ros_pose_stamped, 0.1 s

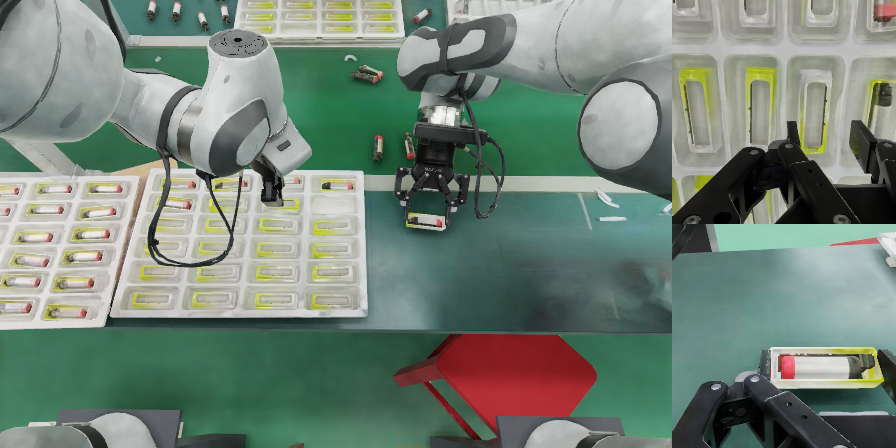R 423 -169 30, -86 11 -49, 12 99 0, 76. L 466 125 60, -1 0 -100, 100 1 -1, 42. Camera 71 1 714, 45 1 -89, 2 -100 0
right_pose: {position: {x: 0.4226, y: -0.1693, z: 0.0304}, orientation: {x: -0.053, y: -0.863, z: -0.033, w: 0.502}}
right_gripper: {position: 0.0756}
left_pose: {position: {x: 0.4660, y: 0.1245, z: 0.0601}, orientation: {x: -0.704, y: -0.710, z: 0.003, w: 0.002}}
left_gripper: {position: 0.0418}

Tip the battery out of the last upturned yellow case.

right_pose: {position: {x: 0.4241, y: -0.1690, z: 0.0442}, orientation: {x: -0.019, y: -0.889, z: -0.012, w: 0.457}}
right_gripper: {position: 0.0360}
left_pose: {position: {x: 0.4709, y: 0.1144, z: 0.0777}, orientation: {x: -0.689, y: -0.725, z: 0.017, w: 0.005}}
left_gripper: {position: 0.0411}
